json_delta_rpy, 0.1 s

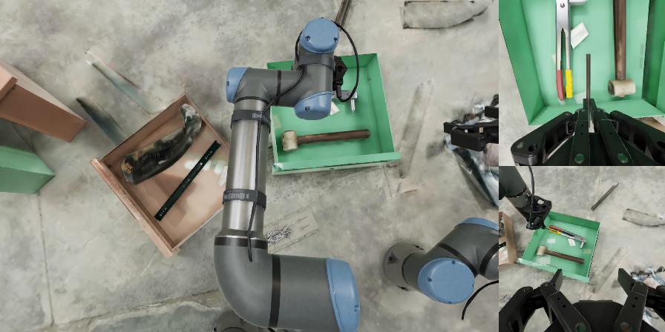R 372 -363 433, 51 0 -86, 0 -100 1, 87. L 622 -138 158, -3 1 -100, -94 34 3, 6. Camera 360 113 1027, 13 -5 -99, -36 -93 0

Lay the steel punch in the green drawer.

{"left": {"position": {"x": 0.4, "y": 1.3, "z": 0.0}, "rotation": {"roll": 0.0, "pitch": -0.1, "yaw": 0.2}, "grip": 0.00}}
